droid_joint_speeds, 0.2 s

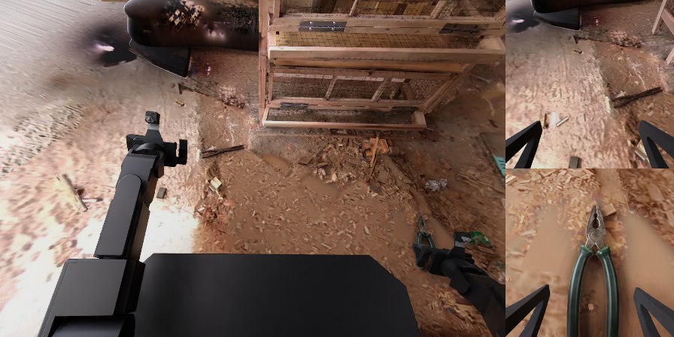R joints 6 30 -13 -36 -18 25 -1, 353 -541 32, 64 -11 -76, -17 -99 0, 87. L joints 5 -9 0 86 1 -1 -35, 601 273 250, 83 8 -56, -1 -99 -15, 99. Torso joints 320. Base. Camera 219 24 769, 50 0 -87, 1 -100 1

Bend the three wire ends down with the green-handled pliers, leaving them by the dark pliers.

[-0.13, 0.01, 0.08, 0.25, 0.07, 0.02, -0.15, 0.13, 0.00, 0.00, 0.00, 0.00, 0.00, 0.00, 0.00, 0.01, 0.000, 0.000, 0.000, 0.00]
